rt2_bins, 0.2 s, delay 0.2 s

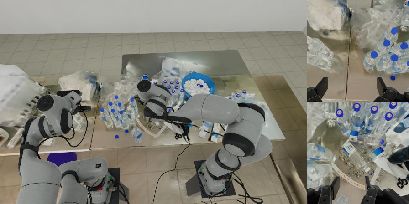R 399 11 312, 29 -8 -95, -27 -96 0, 50. L 349 439 393, 45 0 -89, 0 -100 0, 90. Camera -200 24 1236, 56 -3 -83, -8 -100 -1

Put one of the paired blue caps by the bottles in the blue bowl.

0 110 165 111 127 126 129 114 128 128 128 128 128 128 0
